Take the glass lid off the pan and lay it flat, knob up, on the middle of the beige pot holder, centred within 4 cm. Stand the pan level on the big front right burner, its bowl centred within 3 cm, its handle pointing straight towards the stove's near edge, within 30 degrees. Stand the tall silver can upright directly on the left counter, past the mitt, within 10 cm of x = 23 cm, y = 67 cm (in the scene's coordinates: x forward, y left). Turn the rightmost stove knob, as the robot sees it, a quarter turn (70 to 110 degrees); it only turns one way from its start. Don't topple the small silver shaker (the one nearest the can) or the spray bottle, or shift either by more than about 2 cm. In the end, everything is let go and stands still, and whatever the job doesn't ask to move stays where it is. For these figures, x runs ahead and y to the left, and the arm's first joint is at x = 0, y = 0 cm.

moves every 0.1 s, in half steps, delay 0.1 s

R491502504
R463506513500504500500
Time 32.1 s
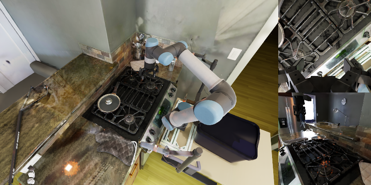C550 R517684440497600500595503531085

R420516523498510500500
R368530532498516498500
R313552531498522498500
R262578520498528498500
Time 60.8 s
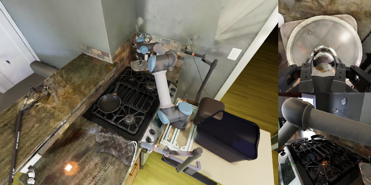C550 R503756580500600500511500401040

hold
hold
R500500500500500500528
R502498500502500500528
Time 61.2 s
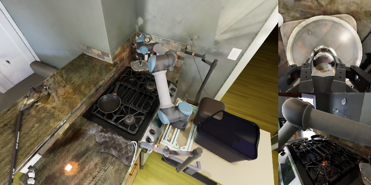C550 R503757580500600499511499401040

R502498500502500500528
R502498500502500500528
R500496500500500500525
R500494502500500500510
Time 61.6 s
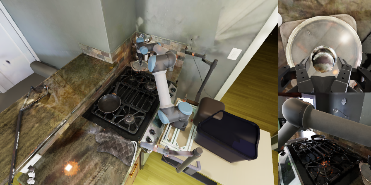C550 R503758580500600499511499401068

R500492502
R500492502
R500494502
R500494502
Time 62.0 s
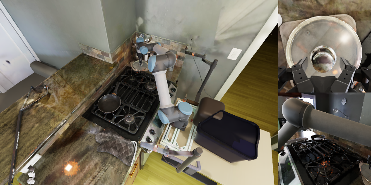C550 R503757580500600499511499401068

R500496502
hold
hold
R502452500
R502406500
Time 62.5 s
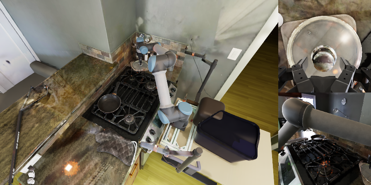C550 R503757580500600499511499401068

R500370469
R498348438
R495340409
R495378420
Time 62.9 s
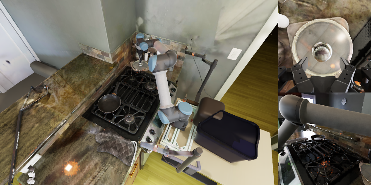C550 R502741576500600499511499401068

R495380407
R495378399
R495368389
R495394409
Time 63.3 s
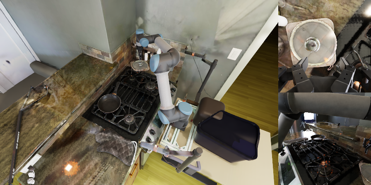C550 R502728567500600500511500401068

R496426434
R500460459
R500482478
R500494488
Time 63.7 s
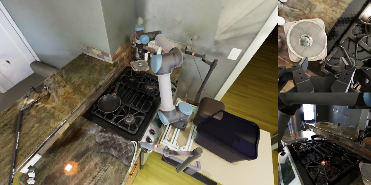C550 R501716558500600500511500401068

R501500494
hold
R500504500
R500504502
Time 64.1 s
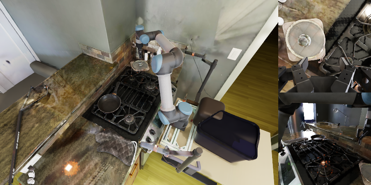C550 R501716557500600499511499401068

R499504504
R499502504
R499502504
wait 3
R498502500
R491506492498504502500
R483510481495510503500
R470516466491518504500
R457524449485526505500
R446530433478534506500
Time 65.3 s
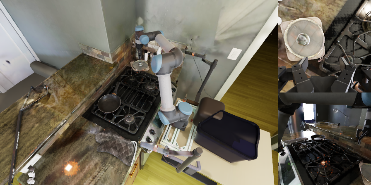C550 R499717555499600498506498400068

R435534416472542507500
R425540402468548506500
R417542388463556503500
R412544377459562500500
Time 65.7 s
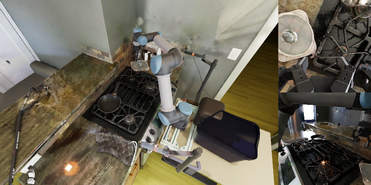C550 R492720547495599489491489401068

R408544366456566498500
R405542356451570493500
R405538347447574490500
R404536341444576483500
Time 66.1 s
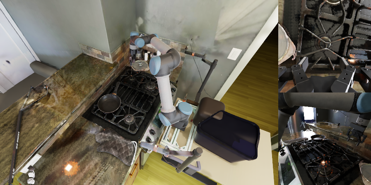C550 R481725532490596474466472410068

R407530336441578479500
R410526334440580472500
R412522332439580468500
R416516333438578462500
